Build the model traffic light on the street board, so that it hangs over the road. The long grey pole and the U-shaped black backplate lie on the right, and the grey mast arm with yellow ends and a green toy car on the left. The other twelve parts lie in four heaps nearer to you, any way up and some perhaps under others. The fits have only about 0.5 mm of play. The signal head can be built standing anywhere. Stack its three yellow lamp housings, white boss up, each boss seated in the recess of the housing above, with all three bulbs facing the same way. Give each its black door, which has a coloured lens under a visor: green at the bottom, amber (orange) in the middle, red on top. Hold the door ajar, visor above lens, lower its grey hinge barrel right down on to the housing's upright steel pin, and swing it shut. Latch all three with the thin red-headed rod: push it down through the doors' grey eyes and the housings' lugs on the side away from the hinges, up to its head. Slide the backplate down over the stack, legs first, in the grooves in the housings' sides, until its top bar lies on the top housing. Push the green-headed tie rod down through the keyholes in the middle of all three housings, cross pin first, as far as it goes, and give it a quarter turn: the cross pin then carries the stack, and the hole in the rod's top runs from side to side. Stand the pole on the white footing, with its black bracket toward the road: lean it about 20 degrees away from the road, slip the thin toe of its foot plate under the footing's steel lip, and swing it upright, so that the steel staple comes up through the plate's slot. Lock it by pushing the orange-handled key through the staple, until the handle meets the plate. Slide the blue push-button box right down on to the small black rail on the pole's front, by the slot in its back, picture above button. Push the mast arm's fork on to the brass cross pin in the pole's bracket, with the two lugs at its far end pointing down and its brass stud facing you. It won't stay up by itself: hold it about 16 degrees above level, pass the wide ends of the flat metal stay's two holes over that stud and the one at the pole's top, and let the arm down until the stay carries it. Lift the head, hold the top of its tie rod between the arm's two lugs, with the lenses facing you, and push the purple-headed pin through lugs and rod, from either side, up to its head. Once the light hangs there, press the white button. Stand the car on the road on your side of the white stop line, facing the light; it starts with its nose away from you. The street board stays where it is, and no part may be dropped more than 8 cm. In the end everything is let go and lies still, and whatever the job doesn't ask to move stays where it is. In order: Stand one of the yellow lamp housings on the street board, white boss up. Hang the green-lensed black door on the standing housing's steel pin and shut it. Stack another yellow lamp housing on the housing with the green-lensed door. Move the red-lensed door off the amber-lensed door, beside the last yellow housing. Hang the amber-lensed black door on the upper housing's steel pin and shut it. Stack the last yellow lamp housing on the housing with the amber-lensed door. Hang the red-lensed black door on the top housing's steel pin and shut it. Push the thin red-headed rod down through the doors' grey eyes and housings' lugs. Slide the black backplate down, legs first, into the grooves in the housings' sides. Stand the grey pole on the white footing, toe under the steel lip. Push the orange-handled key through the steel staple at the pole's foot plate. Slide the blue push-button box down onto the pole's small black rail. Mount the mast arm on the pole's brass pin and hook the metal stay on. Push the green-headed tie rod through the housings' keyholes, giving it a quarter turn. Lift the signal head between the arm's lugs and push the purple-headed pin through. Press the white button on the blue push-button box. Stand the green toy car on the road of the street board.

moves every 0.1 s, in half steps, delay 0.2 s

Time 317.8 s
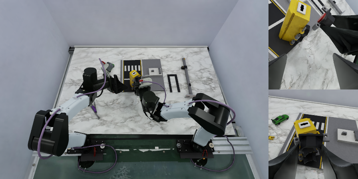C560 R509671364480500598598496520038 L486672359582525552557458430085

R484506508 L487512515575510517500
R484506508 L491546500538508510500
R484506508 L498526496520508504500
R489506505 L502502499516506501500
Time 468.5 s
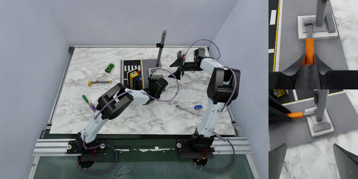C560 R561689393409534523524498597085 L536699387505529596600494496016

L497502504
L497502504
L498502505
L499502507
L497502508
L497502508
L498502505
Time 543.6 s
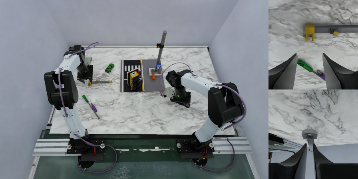C560 R583697332531594485542500591009 L426699378497599517600501508045

hold
L502524504500500500495
L502548508500502500495
L501560511
L502572508
L503560501
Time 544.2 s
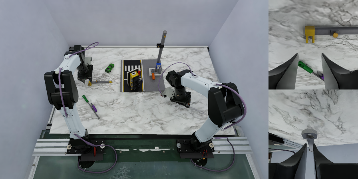C560 R583697332531594485542500591009 L425701379497598518600501508041

L503542501
L504530500
L504526498
L504526494
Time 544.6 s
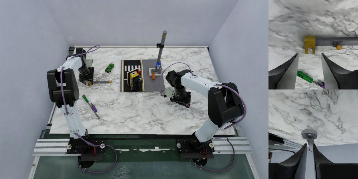C560 R583697332531594485542500591009 L425706380497598518600501508041

L505526491
L505524488
L505524488
L505520488
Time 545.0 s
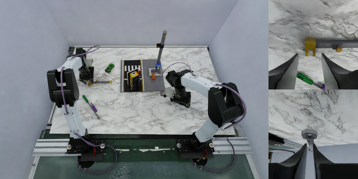C560 R583697332531594485543500590009 L425707381497598519600502508041

L505512496
L504504500
L504498503
hold
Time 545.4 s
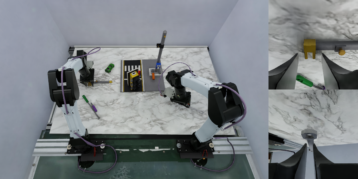C560 R583697332531594485543500590009 L425710379497599516600501508041

hold
hold
L499498498500500500460
L499498498500500500460
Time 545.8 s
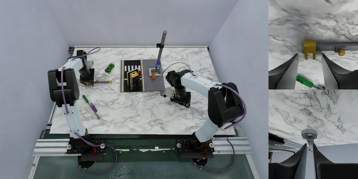C560 R583697332531594485543500590009 L425710380497599517600501508041

L500498500500500500473
L500498500500500500482
L500498500500500500482
L500498500500500500482
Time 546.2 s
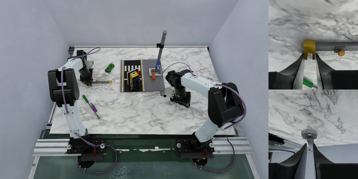C560 R583697332531594485543500590009 L425710379497599517600501508018

L500474500
L499450498
L499424498
L497400504
L499410507
L500430504
L501452497
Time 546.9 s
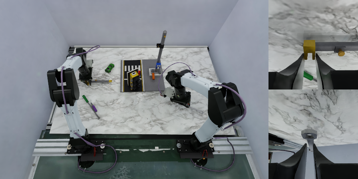C560 R583697332531594485543500590009 L425703380497599515600501508018

L500464500
L500466504
L499466507507498501490
L500468509507498501490
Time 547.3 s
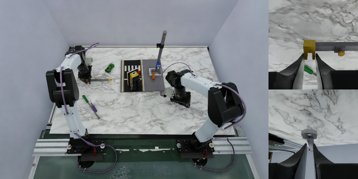C560 R583697332531594485543500590009 L426701378498599513600501508018

L500472509507498501490
L499482507
L498496501
L499506498
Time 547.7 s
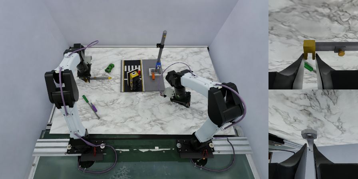C560 R583697332531594485543500590009 L426696380497598517600502508019

L501508497
L501508497
L499508498
L499508498
L499508498
L499508498
L499508498
L499508498
R486484516515512504491 L502494555524508513490
R469466533531522509491 L505478611552516526490
R444436567553532518491 L530452654577526536490
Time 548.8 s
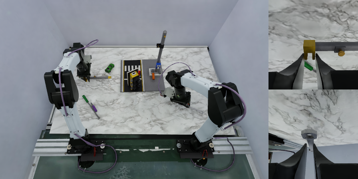C560 R583697332531594485543500590009 L425696380497598518600502508019

R426410594573538527491 L562426677594534543490
R416388610585540537491 L588392666600536540490
R411378614588538544491 L597362658604532536490
R413374614586538549491 L598340633603526530490
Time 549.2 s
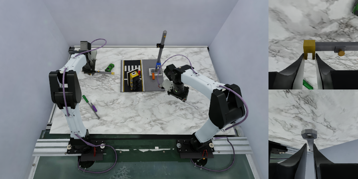C560 R574687344522597508556480581009 L435694398488587548599515496019

R411372614583536553491 L599330612603520525490
R409364620582534558491 L604322585600514518490
R408354622584532564491 L608314566600512514490
R408344622584528568491 L606306540598508506490
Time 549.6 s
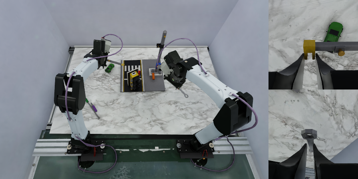C560 R561672358506591541573468561009 L452679412490559580595529490019

R407334621585526574491 L603300519598506499490
R407322619584522577491 L591306496590502492490
R406314617584520581491 L585312479583502488490
R413316605579514580491 L567336468571500486490
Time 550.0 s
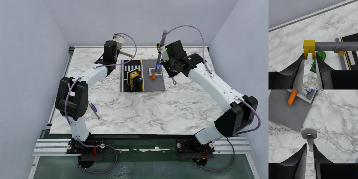C560 R549657374491573568587473540009 L471661415497527596594534494019

R419322595575510577491 L553356463562498485490
R437360573557506559491 L537376462553496485490
R451394555543502543491 L528388462548496485490
R467424536532500529491 L526402458541496484490
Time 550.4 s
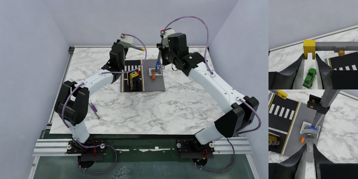C560 R539642387480547586596490528009 L483645410501502600595530499018

R477444527523498520491 L528408457537496484490
R483454519519498515491 L540434467528498489490
R486458516517498512491 L551458477519502493490
R487460515517498512491 L536472487513500496490
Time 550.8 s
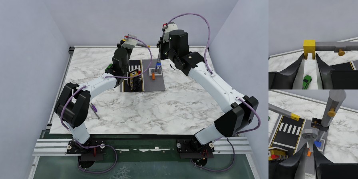C560 R537637390477540589596495527009 L489638405501490600597525502018

R489460514516498510491 L518478496510498497490
R488462512514498511491 L504480505510496497490
R493470508511498508491 L499478507510496497490
R496478506507500505491 L501478506510498497490
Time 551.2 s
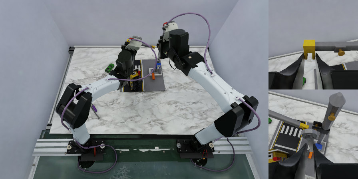C560 R536635391476536590596497527009 L494638403502489599597524501018

R499484503505500502491 L501476506510498497490
R501490502 L502478504510498497490
R502494499 L502480504508498498490
R502496499 L500486500
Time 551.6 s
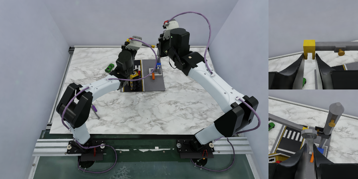C560 R535633392475533591596499527009 L494637403501487599597524502018

L500494500
hold
hold
R501504497 L502504499
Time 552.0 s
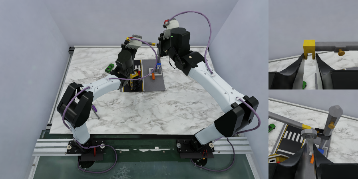C560 R535632392474532591596499527009 L494634404500484599597523503018

R501504497 L502504499
R501504497 L502504499
R501504497 L502504499
R501504497
R501504497
R501504497
R501504497
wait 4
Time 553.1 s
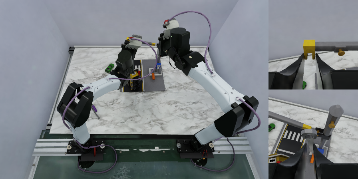C560 R535632392474533591596499527009 L494635403501484599597523503018

hold
hold
hold
L502500499
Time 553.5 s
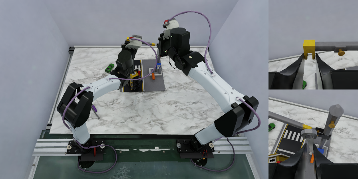C560 R535632392474533591596499527009 L494635403501485599597524503018

L506500499
L508500498
L511500499
L505502502
L502500504
L498500505
L498498505
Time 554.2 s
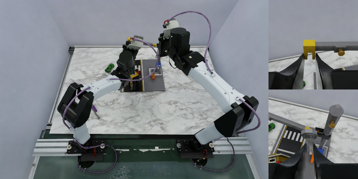C560 R535632392474533591596498528009 L495635403502485599597524502018

L497498504
L497498504
hold
hold
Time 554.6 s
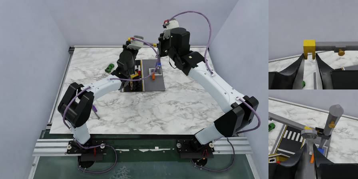C560 R535632392474533591596498528009 L495635403502485599597524502018

hold
hold
hold
L499502503
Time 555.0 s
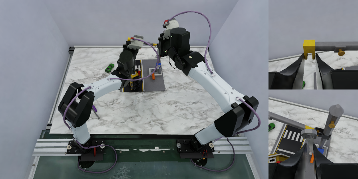C560 R535632392474533591596498528009 L495635403501485599597524503018

L499504503
L499504503
L499500503
L501498502
L504498500
L504498500
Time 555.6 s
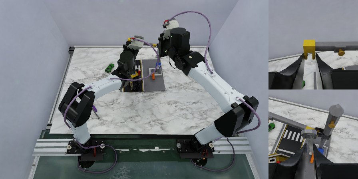C560 R535632392474533591596498528009 L496636404501485599597524503018

L506498499
L508498498
L510496497
L510496497
L509494496
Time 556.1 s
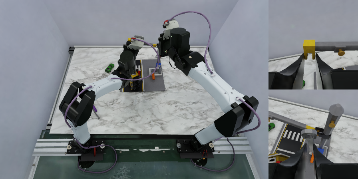C560 R535633391475533591596498528009 L496637404500486599597524503018

L507494497
L507494497
L507494497
L507494497
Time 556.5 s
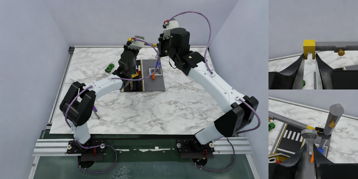C560 R535632391475533591596498528009 L496637404500486599597525504018

L507494497
L506496499
L504496500
L504496500
L502498499
L502498499
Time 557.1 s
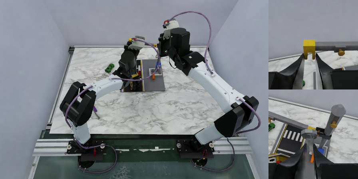C560 R535632391474533591596498528009 L496636404500485599597524504018

L502496499
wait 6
L497496499
L493494499501500502490
L490492498
L488490497
L489490496
L494490496
L494488496
L494488496
L494490496
L494488496
L494488496
L494488496
L494490496
L494490496
L495494498
L495500498
L494506501
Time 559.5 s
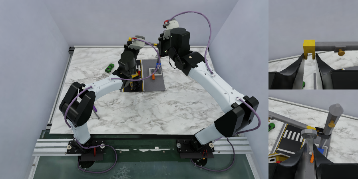C560 R535632391474533591596498528009 L496634403501483599597524503018

L495512503
L496512502
L498510501
L498510501
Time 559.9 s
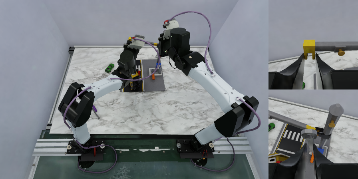C560 R535632391474533591596498528009 L496634403501483599597524503018

L498508501
L496508502
L498506501
L492504502
L489502501
L487504502
L487506502
L487506502
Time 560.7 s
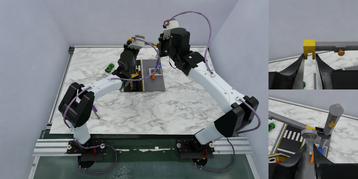C560 R535632391474533591596498528009 L496634403501484599597525503018

L487506502
L489506501
L494508501
L496508500
L498508501
L501508502
L501510502
L500508504
L501508506
L499510507
L500508509
L501508511
L499508512
L500508513
L501508515
L503508514
L503508514
L505508511
L507510510
L508510507
L507510505
L507510505
L507510505
L507510505
L507510505
L507510505
L507508505
L504502505
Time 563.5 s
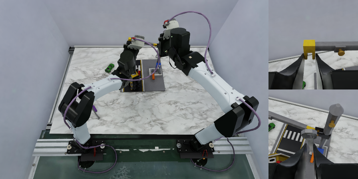C560 R535632391474533591596498528009 L496635403501485599597525503018

L501492502
L498486501
L498486501
L497490499
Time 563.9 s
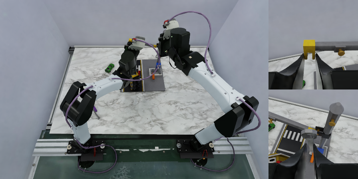C560 R535632391474533591596498528009 L497637404501486599597526503018

L499494498
hold
hold
hold
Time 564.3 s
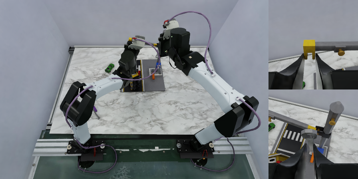C560 R535632391474533591596498528009 L497636404501484599597525503018

L500500500
L502502499
L504502498
L505502497
L507502497
L509500496
L510500497
L510500497
L511498499
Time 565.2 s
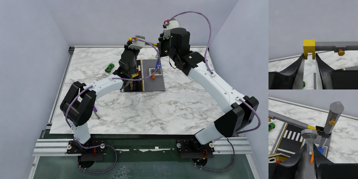C560 R535632391474533591596498528009 L497636404500484599597525504018

L511500499
L511502499
L511504499
L513508500
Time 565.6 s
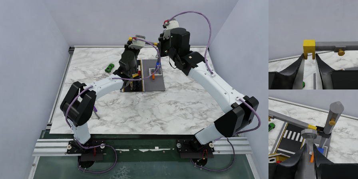C560 R535632391474533591596498528009 L497635404499484599597524505018

L513508500
L512510501
L513512500
L513512500
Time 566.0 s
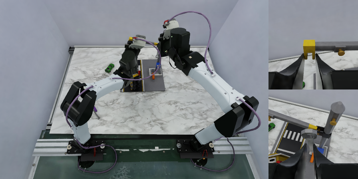C560 R535632391474533591596498528009 L497634404499484599597524505018

L513512500
L513512500
L513512500
L513512500
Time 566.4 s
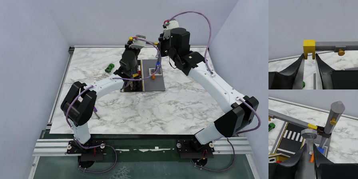C560 R535632391474533591596498528009 L497634403498483599597524506018

L513510500
L513510500
L513510500
L512510501
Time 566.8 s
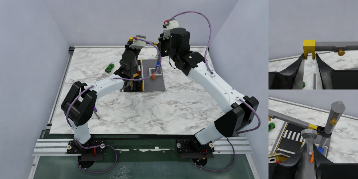C560 R535632391474533591596498528009 L497635404498483599597524506018

L512510501
L512510501
L511510499
L513508498499506503490
L513508498499506503490
L513510498499506503490
L513510498
L505504502499504503490
L497500504
L498500501496502502490
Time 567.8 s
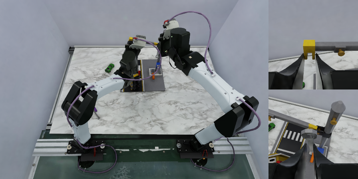C560 R535632391474533591596498528009 L497635404498483598597524506018

hold
L499500498495502503490
L498500496494502501490
L499500494492502502490
L498500492492502502490
L498500492492502502490
L499500489494502501490
L498500487494502501490
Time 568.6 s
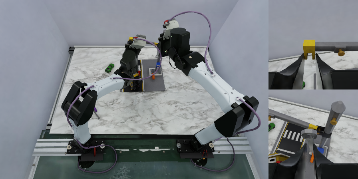C560 R535632391474533591596498528009 L497635404498484599597524506018

L497500486
L497500486
L489494487
L479494494
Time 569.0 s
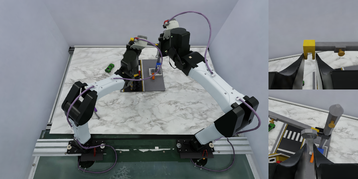C560 R535632391474533591596498528009 L500636403500486599597525504019

L479494497
L479496497
L479496499
L480496501
L480498501
L480496501
L480496501
L480498501
L479498502
L480498501
L482496500
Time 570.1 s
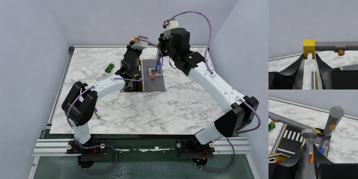C560 R535632391474533591596498528009 L500636403500486599597525503019

L486496498
L488496497
L488494497
L488496497
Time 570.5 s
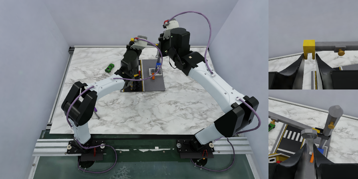C560 R535632391474533591596498528009 L499636403500487599597524503019

L490496498
L490496498
L488496499
L488496499
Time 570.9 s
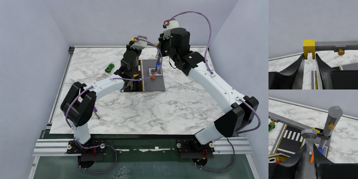C560 R535632391474533591596498528009 L499636403501487599597525502019

L489496501
L491496500
L491496500
L491496500
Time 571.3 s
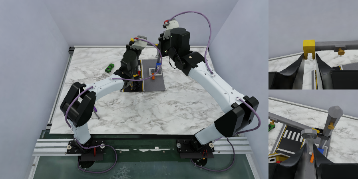C560 R535632391474533591596498528009 L499636403501487599597525502019

L494496501
L494496501
L496496500
L496496500
L496496500
L498496501
L498496501
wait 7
L503500501
L506504499
L509504500
L512506501
L516506501502502499490
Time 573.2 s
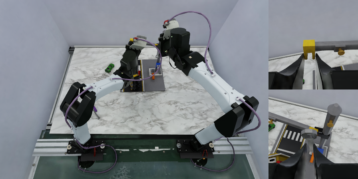C560 R535632391474533591596498528009 L498636403500487599597526503018

L519508502
L521508501
L528512502
L530512503502508499490
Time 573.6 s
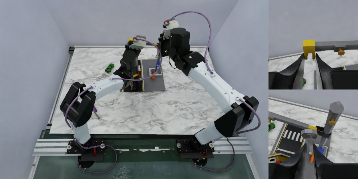C560 R535632391474533591596498528009 L497635403498486599596526506018

L530514503502508499490
L530514503502508499490
L532516502499508498490
L532518502499508498490
